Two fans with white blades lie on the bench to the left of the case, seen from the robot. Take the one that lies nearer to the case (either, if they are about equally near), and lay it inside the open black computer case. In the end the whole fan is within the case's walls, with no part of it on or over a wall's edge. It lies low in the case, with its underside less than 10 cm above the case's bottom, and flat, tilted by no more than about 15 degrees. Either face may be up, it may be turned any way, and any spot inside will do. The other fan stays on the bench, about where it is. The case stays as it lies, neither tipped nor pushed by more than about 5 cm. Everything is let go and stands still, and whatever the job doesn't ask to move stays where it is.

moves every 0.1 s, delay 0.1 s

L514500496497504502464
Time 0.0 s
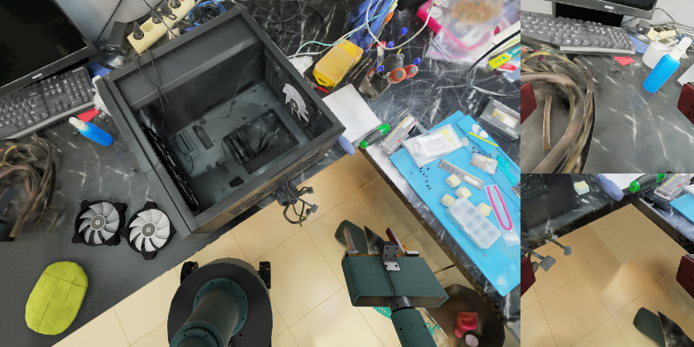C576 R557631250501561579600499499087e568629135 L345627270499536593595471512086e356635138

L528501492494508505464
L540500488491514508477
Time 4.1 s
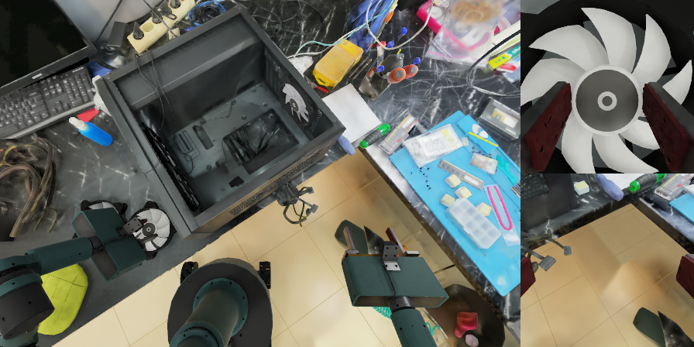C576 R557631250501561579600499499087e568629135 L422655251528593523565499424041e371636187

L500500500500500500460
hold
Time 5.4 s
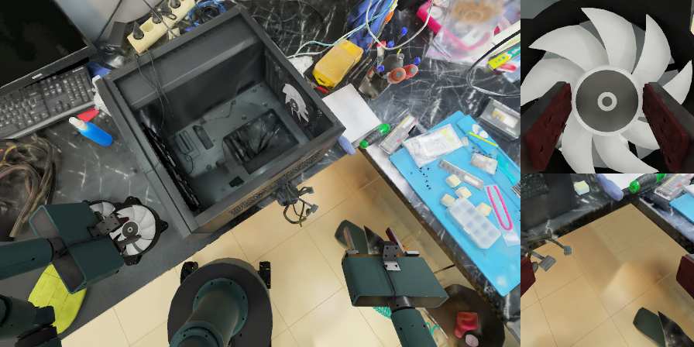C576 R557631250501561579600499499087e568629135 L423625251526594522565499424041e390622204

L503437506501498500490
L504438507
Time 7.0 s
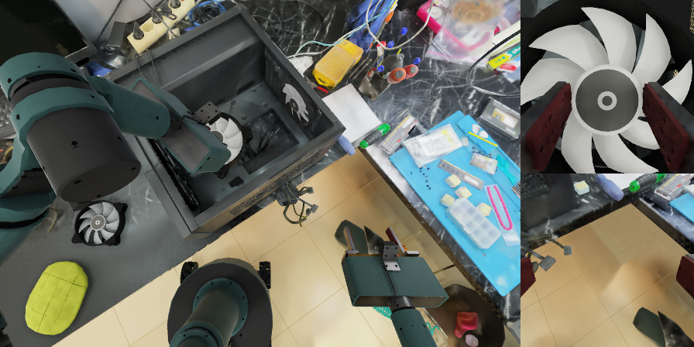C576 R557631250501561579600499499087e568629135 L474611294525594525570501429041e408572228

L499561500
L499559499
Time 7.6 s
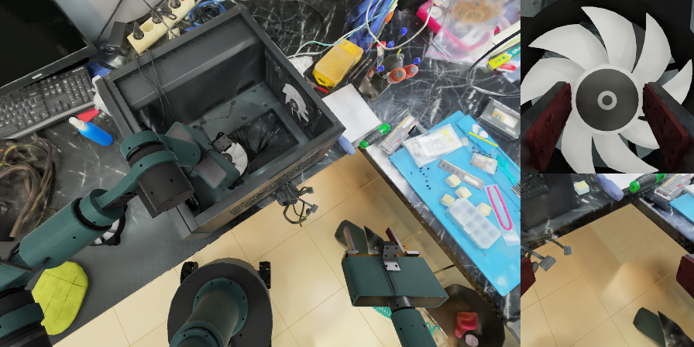C576 R557631250501561579600499499087e568629135 L473642294525594525571500429041e405587225

L500522500
L500515500e495502503
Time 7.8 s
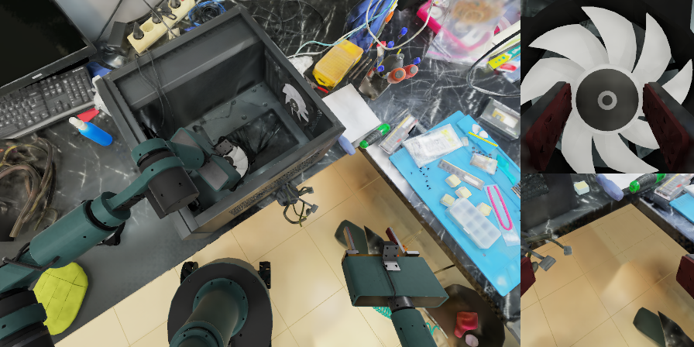C576 R557631250501561579600499499087e568629135 L473647294525594525571500429041e405588225

L500507500e496501504
L499502500
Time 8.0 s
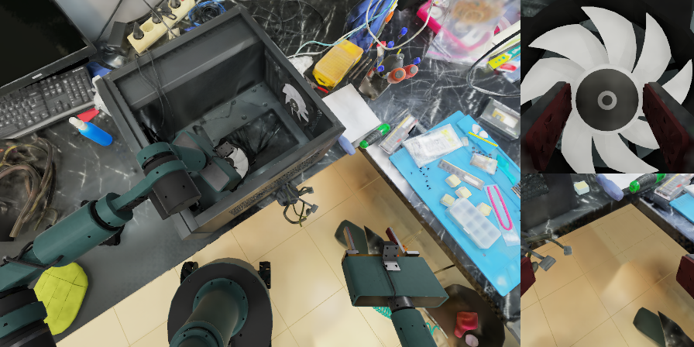C576 R557631250501561579600499499087e568629135 L473649295525594525571500429041e404589225

hold
hold
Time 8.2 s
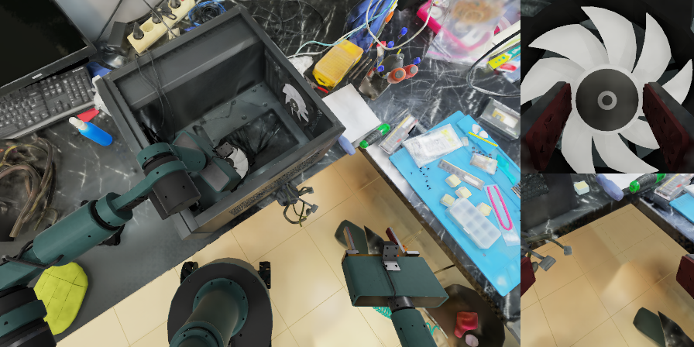C576 R557631250501561579600499499087e568629135 L473649295525594525571500429041e404589225

hold
L501500500500499500514
L500500500500499500513
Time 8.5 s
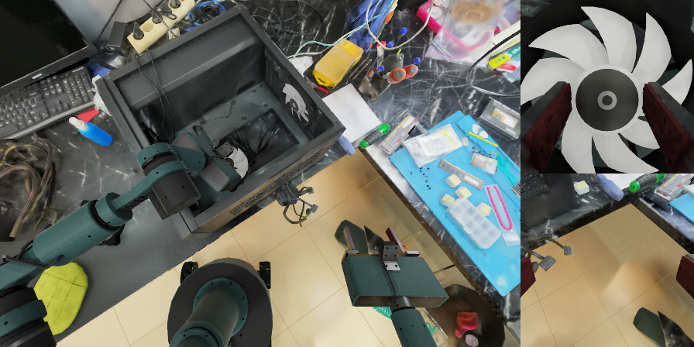C576 R557631250501561579600499499087e568629135 L473649295525594525571500430043e404589225

L500500500500500500510
hold
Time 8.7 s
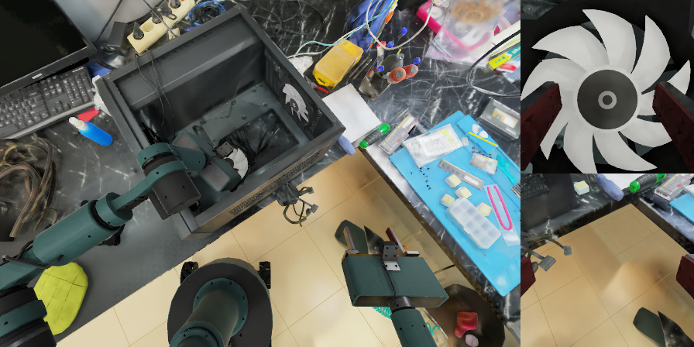C576 R557631250501561579600499499087e568629135 L473649295525594525571500430054e404589225

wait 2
L500490500
L500480500
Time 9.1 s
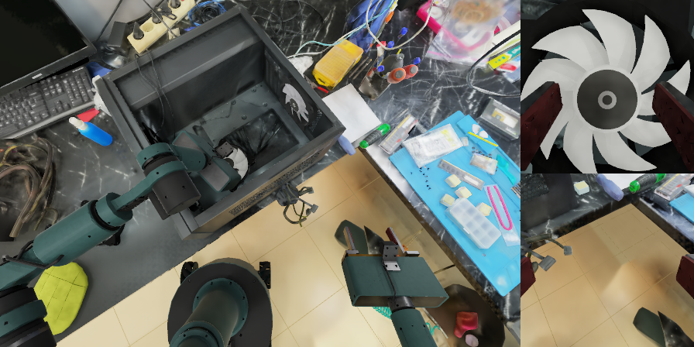C576 R557631250501561579600499499087e568629135 L473647295524594525571500430054e404588225

L499467500
L498459499
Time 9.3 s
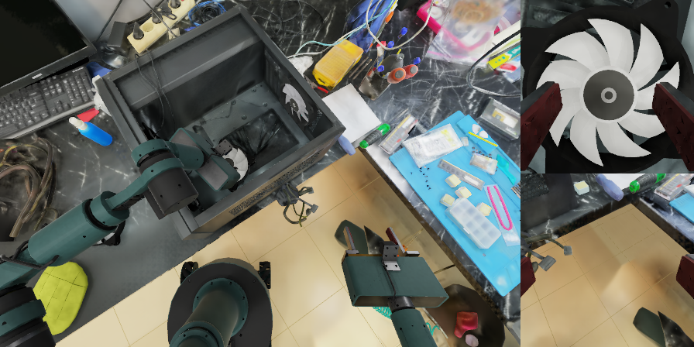C576 R557631250501561579600499499087e568629135 L473639295524594525571500430054e404587226

L495452496
L491449494
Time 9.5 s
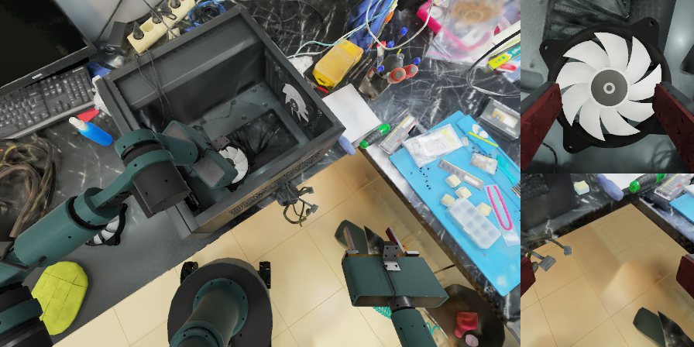C576 R557631250501561579600499499087e568629135 L471629294524594525571500430054e404585227

L489449493
L487449492
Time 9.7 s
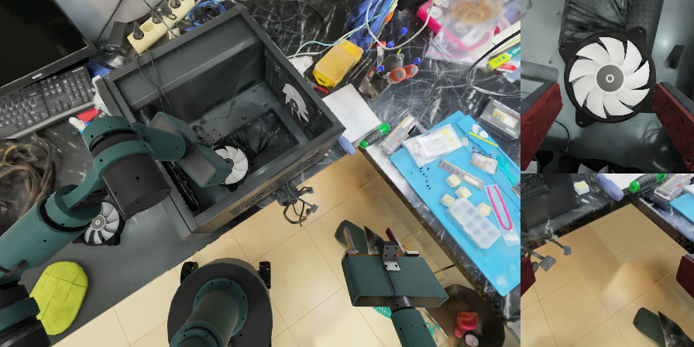C576 R557631250501561579600499499087e568629135 L469618292524594525571500430054e405583228

L488452492
L489455492e497483509
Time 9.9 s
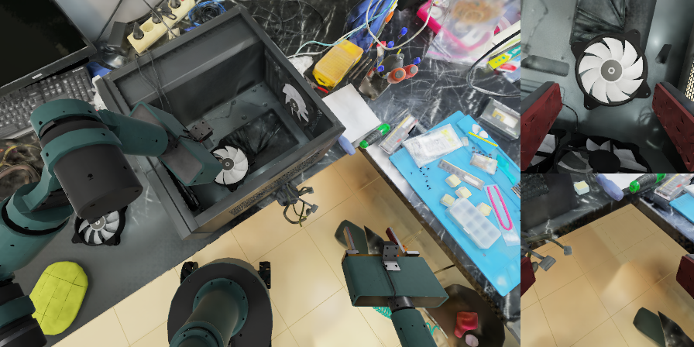C576 R557631250501561579600499499087e568629135 L467610291524594525571500430054e404581229

L491464494e496484509
L493472496
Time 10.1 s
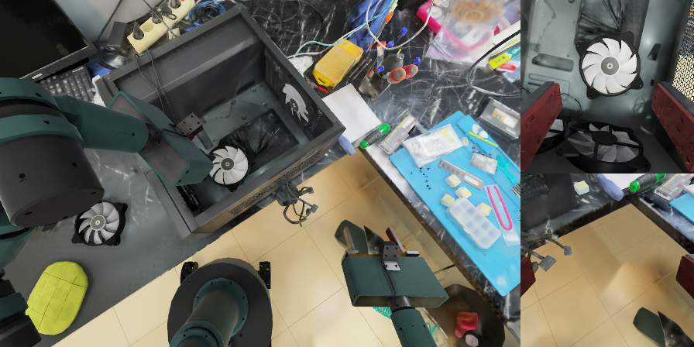C576 R557631250501561579600499499087e568629135 L465602289525593526571500429054e404578230

L497485498
L499495500
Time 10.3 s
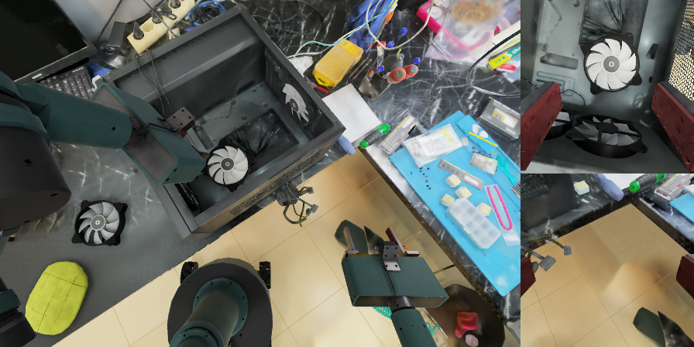C576 R557631250501561579600499499087e568629135 L464599289524594525571501430054e404576231

hold
hold
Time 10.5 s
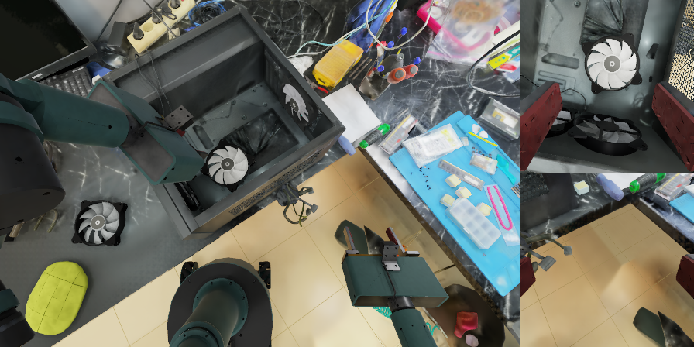C576 R557631250501561579600499499087e568629135 L464599289524594525571501430054e404576231

hold
hold
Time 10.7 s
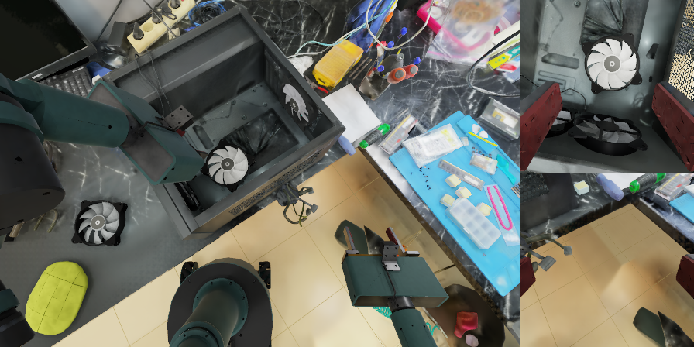C576 R557631250501561579600499499087e568629135 L464599289524594525571501430054e404576231

hold
hold
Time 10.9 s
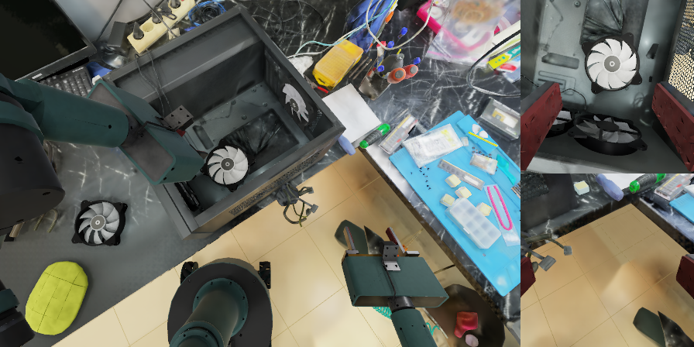C576 R557631250501561579600499499087e568629135 L464599289524594525571501430054e404576231

hold
hold
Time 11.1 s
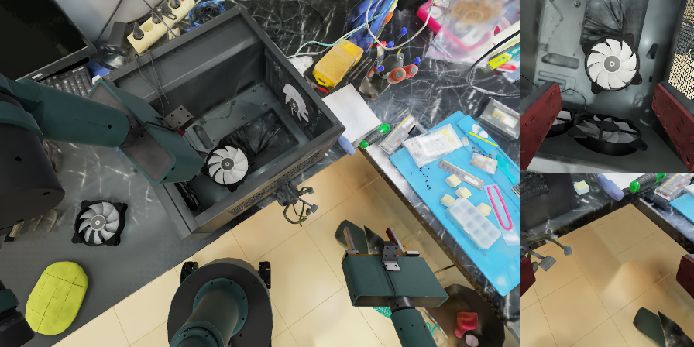C576 R557631250501561579600499499087e568629135 L464599289524594525571501430054e404576231

hold
hold
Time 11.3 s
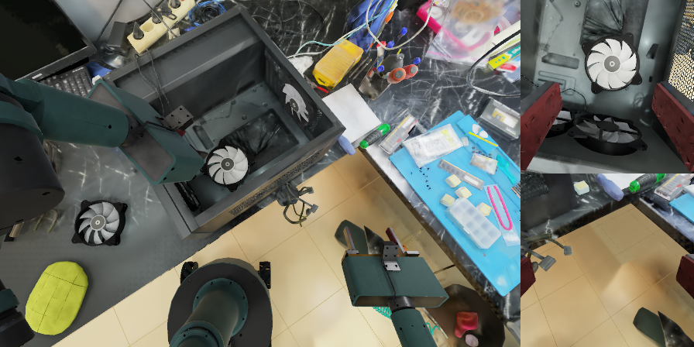C576 R557631250501561579600499499087e568629135 L464599289524594525571501430054e404576231

hold
hold
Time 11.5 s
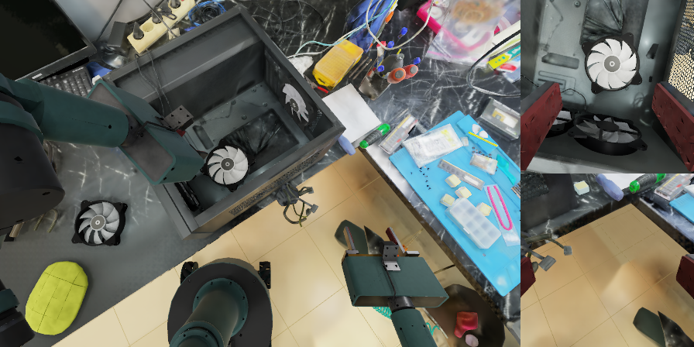C576 R557631250501561579600499499087e568629135 L464599289524594525571501430054e404576231

done
